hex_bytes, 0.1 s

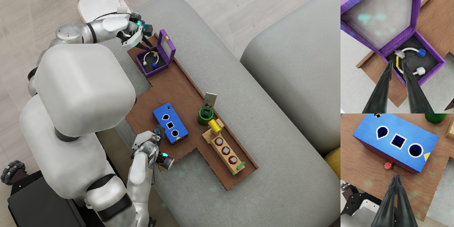R -35 1047 239, 32 77 56, 87 0 -50, 0. L -77 1034 585, 65 75 -12, -19 0 -98, 18. Camera 1145, 0 95 30, 100 0 0

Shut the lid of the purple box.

800800800800800800FFF8CB8117908F58447207BC
